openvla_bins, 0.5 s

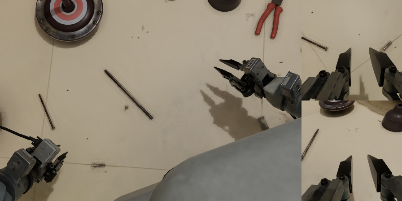R 182 -92 1071, -69 -40 61, 59 -80 14, 24. L -227 128 1044, 30 -21 93, 77 63 -11, 25. Camera 1191, 0 -17 -99

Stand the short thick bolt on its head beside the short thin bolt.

172 106 117 126 135 150 61 146 136 140 110 115 159 61
